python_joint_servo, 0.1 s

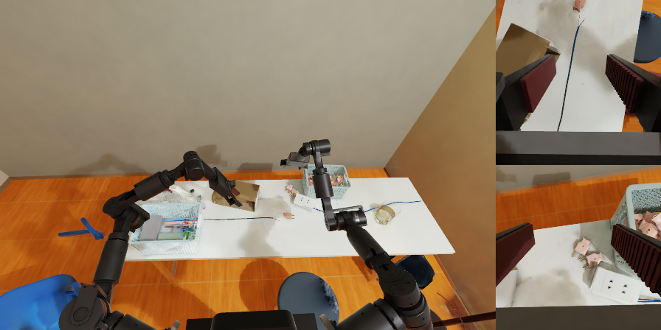R joints -32 77 108 -66 4 95 16, 772 -277 216, 48 -3 -88, -15 -99 -5, 80. L joints -1 63 -33 -72 -93 80 11, 529 33 274, 6 -46 -88, -99 -17 2, 56. Camera -77 13 1198, 67 -3 -75, -4 -100 0
right.servo_j([-0.559, 1.340, 1.883, -1.151, 0.070, 1.662, 0.281])
right.gripper.move(0.080)
left.servo_j([-0.023, 1.106, -0.576, -1.255, -1.618, 1.391, 0.188])
left.gripper.move(0.056)

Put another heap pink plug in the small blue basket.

right.servo_j([-0.592, 1.351, 1.901, -1.134, 0.088, 1.637, 0.250])
right.gripper.move(0.082)
left.servo_j([-0.018, 1.107, -0.579, -1.245, -1.623, 1.389, 0.208])
left.gripper.move(0.058)
